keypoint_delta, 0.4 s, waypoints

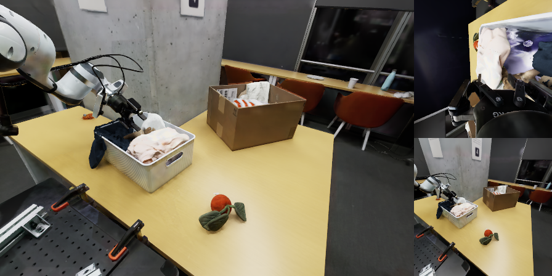R -262 415 748, 77 53 -35, -48 85 22, 76. Camera 624, 4 53 85, 100 -7 0

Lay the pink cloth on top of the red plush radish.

R524552467504500507498506510
